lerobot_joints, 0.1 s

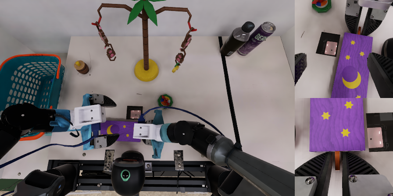R joints 44 90 -34 53 25 -86, 155 -11 19, 1 50 -87, 100 -5 -1, 15. L joints -13 72 -36 -48 54 98, 194 96 111, 9 -63 -77, -99 -13 0, 93. Camera 140 -27 583, 28 1 -96, 1 -100 -1
{"right_j1.pos": 44.4, "right_j2.pos": 90.3, "right_j3.pos": -34.3, "right_j4.pos": 52.5, "right_j5.pos": 25.0, "right_j6.pos": -86.4, "right_grip.pos": 15, "left_j1.pos": -13.4, "left_j2.pos": 72.2, "left_j3.pos": -35.9, "left_j4.pos": -47.8, "left_j5.pos": 53.9, "left_j6.pos": 97.8, "left_grip.pos": 99}

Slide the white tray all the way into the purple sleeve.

{"right_j1.pos": 44.5, "right_j2.pos": 90.1, "right_j3.pos": -34.5, "right_j4.pos": 52.9, "right_j5.pos": 24.7, "right_j6.pos": -86.6, "right_grip.pos": 15, "left_j1.pos": -13.4, "left_j2.pos": 72.2, "left_j3.pos": -35.9, "left_j4.pos": -47.8, "left_j5.pos": 53.9, "left_j6.pos": 97.8, "left_grip.pos": 100}
